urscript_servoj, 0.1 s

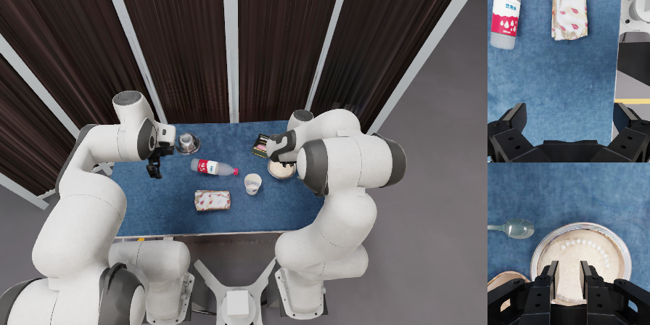R joints -10 7 9 -146 -1 153 131, 456 -253 99, 0 1 -100, -7 100 1, 22. L joints 1 -40 0 -153 0 112 46, 333 252 318, -1 0 -100, -100 0 1, 85. Camera -171 -18 1139, 52 -3 -85, -4 -100 1
servoj([-0.1691, 0.1158, 0.1500, -2.5490, -0.0113, 2.6644, 2.2840]) # right
rq_move(189) # right
servoj([0.0089, -0.6906, 0.0012, -2.6629, -0.0035, 1.9629, 0.7947]) # left
rq_move(0) # left

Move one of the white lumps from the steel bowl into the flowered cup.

servoj([-0.1608, 0.1707, 0.1342, -2.5349, -0.0497, 2.7054, 2.3781]) # right
